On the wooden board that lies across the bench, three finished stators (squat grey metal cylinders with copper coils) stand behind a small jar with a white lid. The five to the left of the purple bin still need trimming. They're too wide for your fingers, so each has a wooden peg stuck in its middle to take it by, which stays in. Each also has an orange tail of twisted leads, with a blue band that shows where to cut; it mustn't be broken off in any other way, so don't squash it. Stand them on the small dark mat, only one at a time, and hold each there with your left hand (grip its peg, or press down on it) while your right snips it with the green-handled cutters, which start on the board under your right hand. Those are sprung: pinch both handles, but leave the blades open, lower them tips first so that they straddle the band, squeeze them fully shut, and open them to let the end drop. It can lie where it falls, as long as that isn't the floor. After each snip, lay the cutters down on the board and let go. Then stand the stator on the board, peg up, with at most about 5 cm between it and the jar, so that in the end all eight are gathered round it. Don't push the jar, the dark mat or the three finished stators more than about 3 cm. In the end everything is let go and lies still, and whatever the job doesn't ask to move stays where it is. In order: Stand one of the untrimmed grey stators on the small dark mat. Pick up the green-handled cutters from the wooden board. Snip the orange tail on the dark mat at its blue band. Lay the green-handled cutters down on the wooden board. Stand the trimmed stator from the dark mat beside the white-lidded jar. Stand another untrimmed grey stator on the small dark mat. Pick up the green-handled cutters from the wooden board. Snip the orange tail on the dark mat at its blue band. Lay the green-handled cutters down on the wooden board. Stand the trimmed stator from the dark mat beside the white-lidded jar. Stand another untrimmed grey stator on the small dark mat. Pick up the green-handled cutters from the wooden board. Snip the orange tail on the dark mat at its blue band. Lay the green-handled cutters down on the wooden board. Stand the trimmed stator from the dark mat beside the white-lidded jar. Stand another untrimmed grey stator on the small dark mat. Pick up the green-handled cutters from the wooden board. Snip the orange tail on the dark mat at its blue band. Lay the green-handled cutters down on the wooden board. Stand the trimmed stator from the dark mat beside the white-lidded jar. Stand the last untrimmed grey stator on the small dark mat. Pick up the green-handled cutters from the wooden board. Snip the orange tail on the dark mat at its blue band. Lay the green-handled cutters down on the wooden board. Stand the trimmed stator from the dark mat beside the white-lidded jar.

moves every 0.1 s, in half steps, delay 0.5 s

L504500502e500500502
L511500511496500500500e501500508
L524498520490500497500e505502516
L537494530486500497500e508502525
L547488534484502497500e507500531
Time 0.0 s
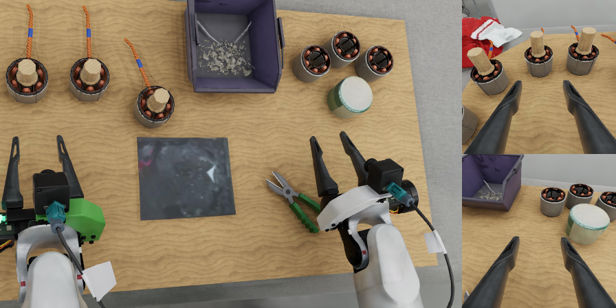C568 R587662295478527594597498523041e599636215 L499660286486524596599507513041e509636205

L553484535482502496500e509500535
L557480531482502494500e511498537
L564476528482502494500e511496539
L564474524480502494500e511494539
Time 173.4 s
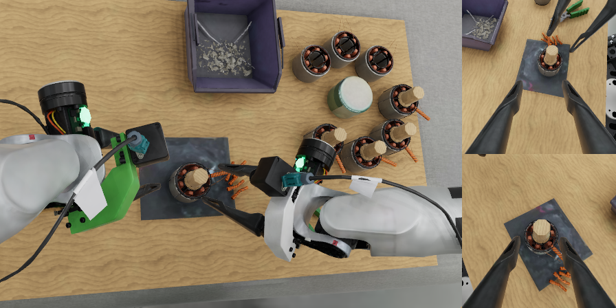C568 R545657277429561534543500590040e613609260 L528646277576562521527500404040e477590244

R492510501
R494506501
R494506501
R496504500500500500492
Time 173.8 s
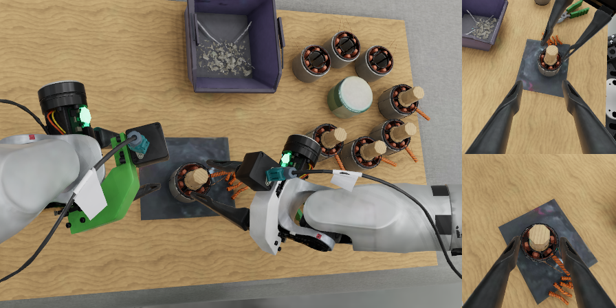C568 R543661279429561534543500590040e609611260 L528646277576562521527500404040e477590244

R498502500500500500492
R500500500500500500484
R500500500500500500484
R500500500500500500484
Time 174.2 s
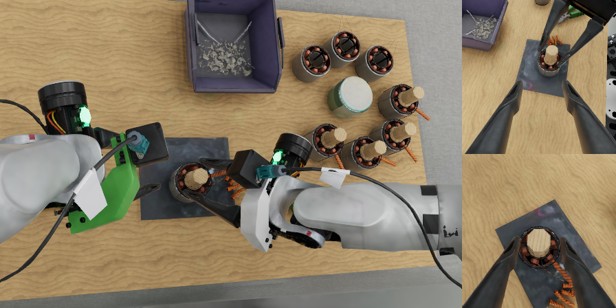C568 R541663280429561534543500590040e607612260 L528646277576562521527500404040e477590244

R500500500500500500487
R500500500500500500488
R500500500500500500489
R500500500500500500493
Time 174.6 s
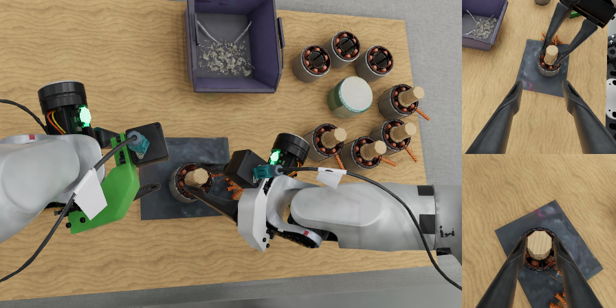C568 R541663280429561534543500590024e607613260 L528646277576562521527500404040e477590244

R500500500500500500493
R502490500500500500493
R506478501
R508470503
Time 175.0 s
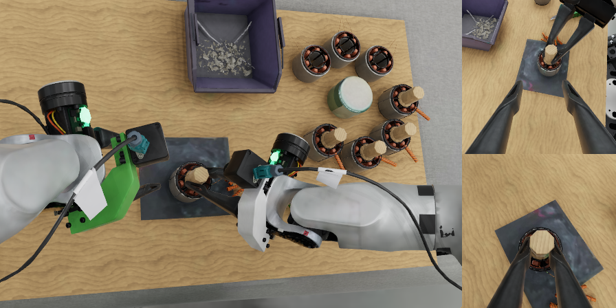C568 R541663280429561534543500590017e607613260 L528646277576562521527500404040e477590244

R508472503
R508472503
R508472503
R504482504
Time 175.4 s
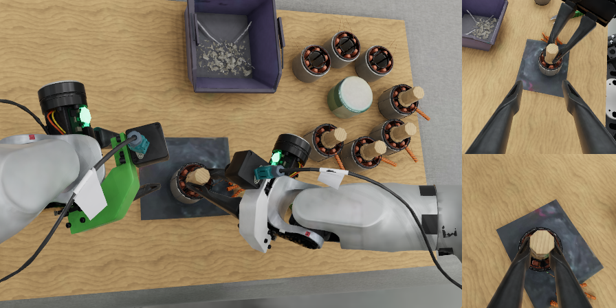C568 R542661279429562534543500590017e608612260 L528646277576562521527500404040e477590244

R502494504
hold
hold
R510496505
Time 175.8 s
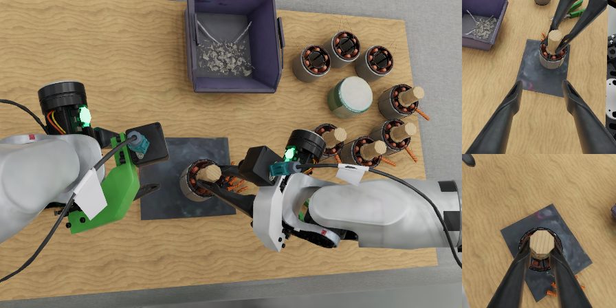C568 R543656279429562534543500590017e611609261 L528646277576562521527500404040e477590244

R521496508500502500490
R527496510500504500490
R527496509500506500490
R525496508
R525496510500504500490
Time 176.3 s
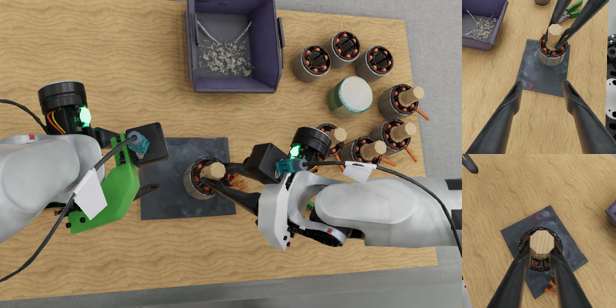C568 R544655280429562534543500590017e613607261 L528646277576562521527500404040e477590244

R527496510500506500490
R527494509500506502490
R525496508500506502490
R525496510500506500490
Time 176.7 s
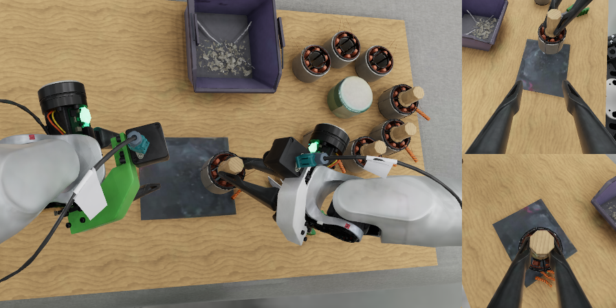C568 R550654282430562536546500589017e617606260 L528646277576562521527500404040e477590244

R525496510500506500490
R525494510500508500490
R523494512500508500490
R523494514502508500490
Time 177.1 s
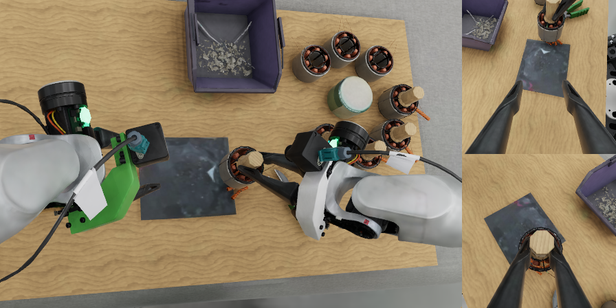C568 R556654284432561539550500587017e620604258 L528646277576562521527500404040e477590244

R525494516502506502490
R524496518500506502490
R522496520500508500490
R520494520500508500490
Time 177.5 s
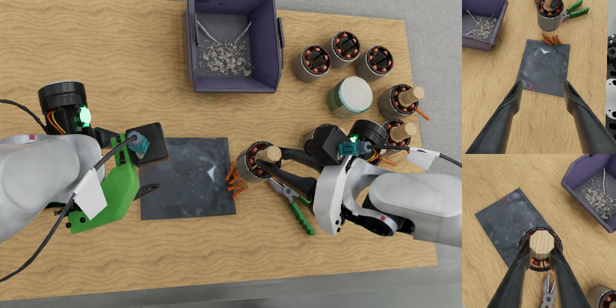C568 R561653286434562542554500584017e623603257 L528646277576562521527500404040e477590244

R520494522500508500490
R520494522502508500490
R518494522502508500490
R518496524500508500490
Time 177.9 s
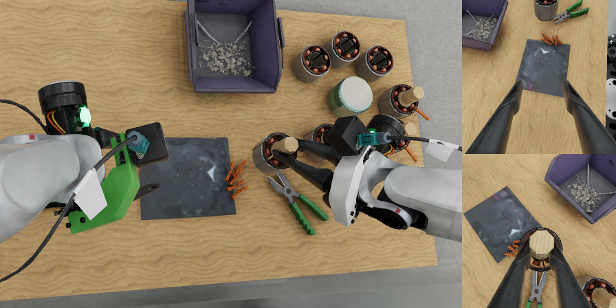C568 R566652289436562546558500581017e626602256 L528646277576562521527500404040e477590244

R518496526500506500490
R516496526502506500490
R516494526502506500490
R516494524500506500490
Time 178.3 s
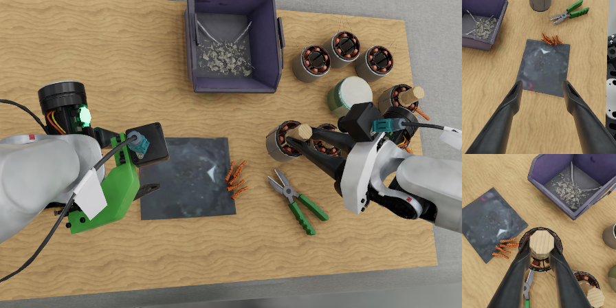C568 R570652293438562549562500578017e627601255 L528646277576562521527500404040e477590244

R516498526500506500490
R516502526500506500490
R514504523502506502490
R512508521
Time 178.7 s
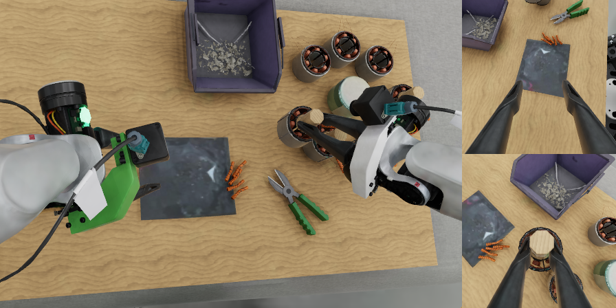C568 R573651298441562552566500575017e627600255 L528646277576562521527500404040e477590244

R511516517500504500490
R509520515
R505524511
R503526506
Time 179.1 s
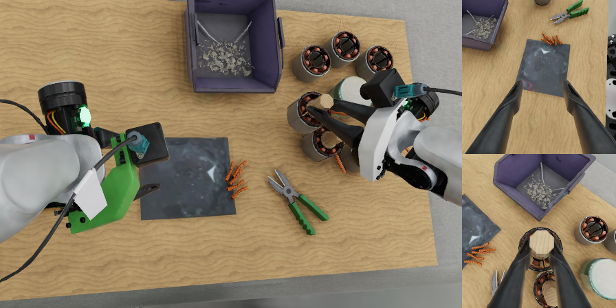C568 R577651303443562554569500572017e627600256 L528646277576562521527500404040e477590244

R502528502
R500530500
R498526500
R498522498
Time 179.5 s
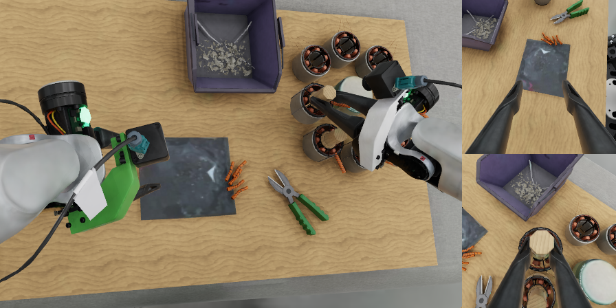C568 R579655307444561556571500571017e625602256 L528646277576562521527500404040e477590244

R500516498
R500512498
R498506500500502500525
R498502500500502500525
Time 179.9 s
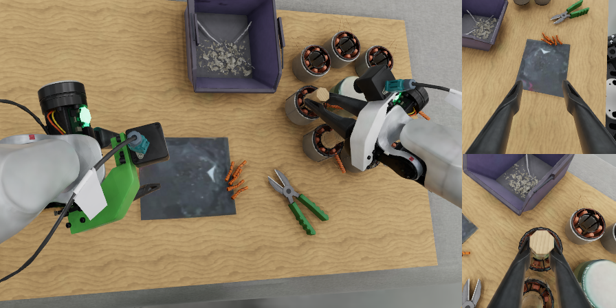C568 R580660308444561556571500571017e622606257 L528646277576562521527500404040e477590244

R498500500500500500517
hold
hold
hold
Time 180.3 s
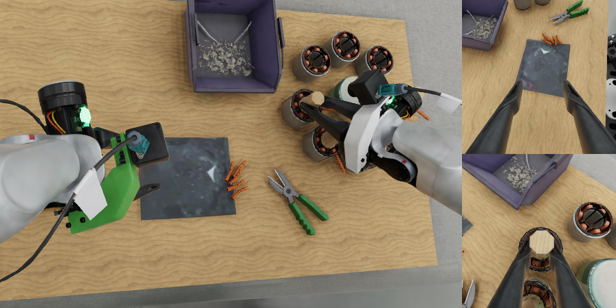C568 R580663307445561556571500570024e620608257 L528646277576562521527500404040e477590244

hold
R504492496
R507482493
R511478493
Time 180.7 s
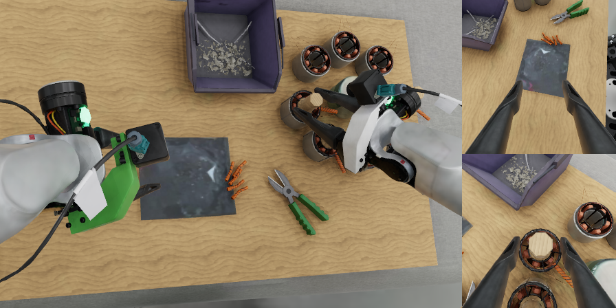C568 R579663307445561557571500570040e621607257 L528646277576562521527500404040e477590244

R511478493
R513480493
R513480491
R513480491
R513480491
R513480491
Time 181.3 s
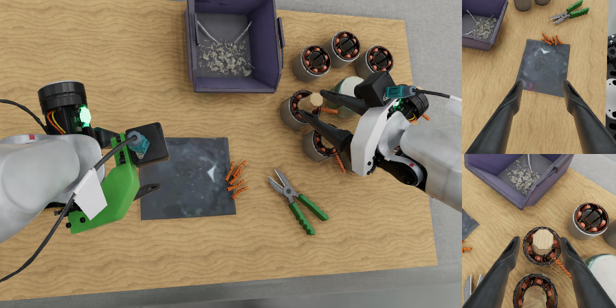C568 R580660306444561556571500570040e623605256 L528646277576562521527500404040e477590244

R513480491
R513480491
R513480491
R509488495
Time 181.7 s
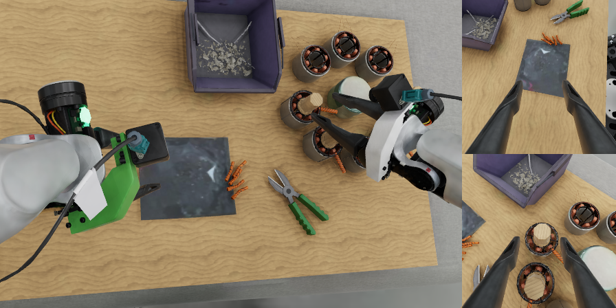C568 R583655303444561556571500570040e628602254 L528646277576562521527500404040e477590244

R504498500
hold
hold
hold
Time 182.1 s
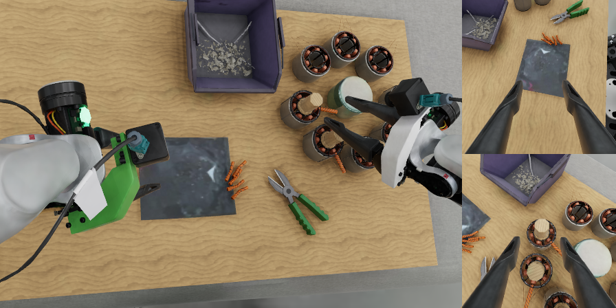C568 R585652301444561556571500570040e631599252 L528646277576562521527500404040e477590244

hold
hold
hold
hold
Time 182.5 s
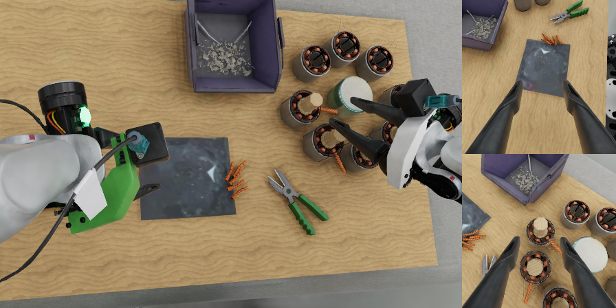C568 R586651301445561556571500570040e632598252 L528646277576562521527500404040e477590244

hold
hold
hold
hold
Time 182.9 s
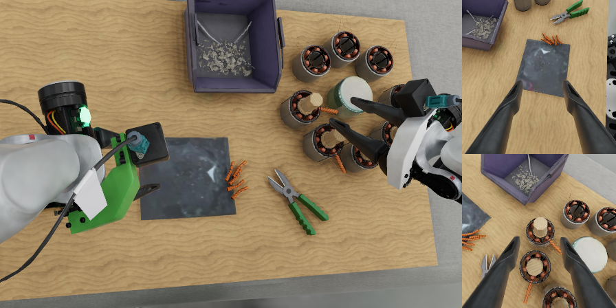C568 R586651301445561556571500570040e632598252 L528646277576562521527500404040e477590244

hold
hold
hold
hold
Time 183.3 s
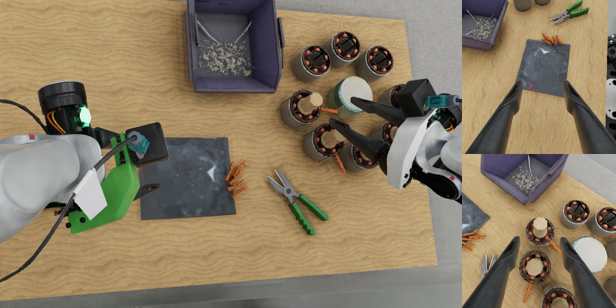C568 R586651301445561556571500570040e632598252 L528646277576562521527500404040e477590244

done
